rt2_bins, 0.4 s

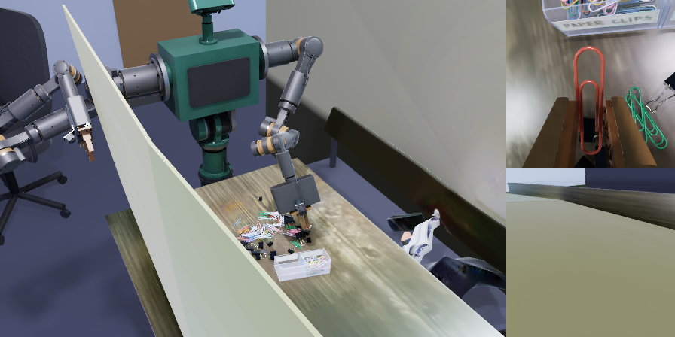R 269 -496 380, 77 2 -64, -64 2 -77, 72. L 560 69 101, 49 9 -87, -27 -93 -25, 9. Camera 1501 -622 1108, -73 39 -56, 47 88 0

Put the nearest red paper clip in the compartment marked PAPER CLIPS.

0 128 128 128 128 128 128 3 184 113 127 113 83 100 229
